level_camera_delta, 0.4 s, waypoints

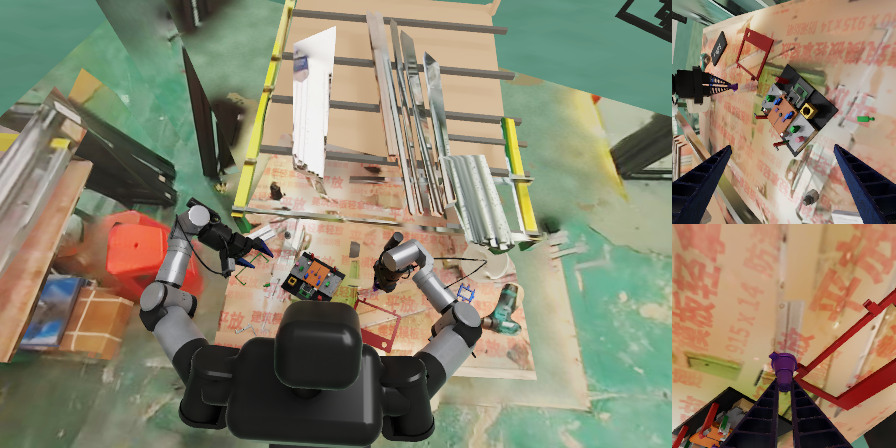R 176 1299 341, -14 99 -7, 31 -2 -95, 13. L -246 1152 386, 67 68 -29, -74 66 -17, 103. Camera 1379, 1 91 42, 100 -1 0

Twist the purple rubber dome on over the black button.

R363451546504551504488 L500500500500500500501
